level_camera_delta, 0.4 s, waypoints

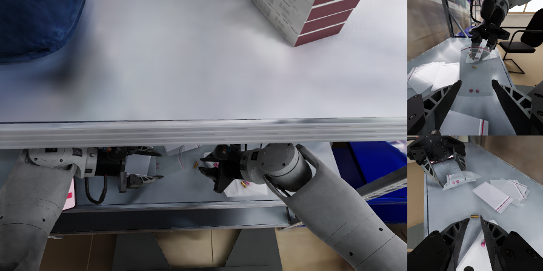R 13 639 245, -66 70 28, 39 0 92, 29. L -106 626 236, 88 45 13, 15 -1 -99, 67. Camera 668, 2 88 47, 100 -3 0

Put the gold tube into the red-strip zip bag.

R488511506500499500501 L500500500500500500487
